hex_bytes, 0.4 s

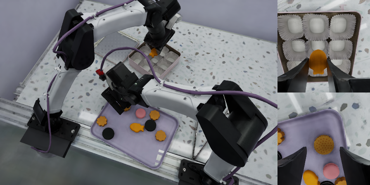R -64 661 295, -40 84 37, 67 0 74, 62. L 77 622 523, 27 91 31, 74 0 -67, 35. Camera 718, 0 89 45, 100 0 0

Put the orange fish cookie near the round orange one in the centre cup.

75C80D8B17FB8008024807C47E691881680A7E1FFF
